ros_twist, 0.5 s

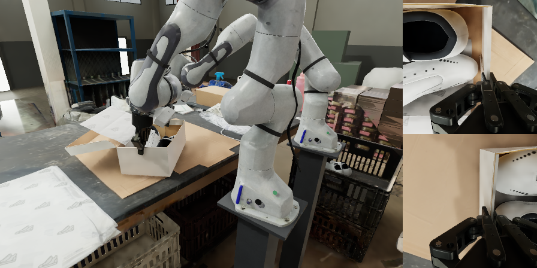R 559 175 114, 11 7 -99, -49 87 1, 5. L 403 455 121, 15 4 -99, -49 87 -4, 5. Camera -290 937 540, 58 -71 -39, -77 -64 1

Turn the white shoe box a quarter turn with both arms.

right_twist: {linear: {x: -0.091, y: -0.055, z: 0.000}, angular: {x: -0.01, y: -0.01, z: -0.58}}
right_gripper: {position: 0.000}
left_twist: {linear: {x: 0.090, y: -0.013, z: 0.001}, angular: {x: 0.01, y: 0.00, z: -0.59}}
left_gripper: {position: 0.000}
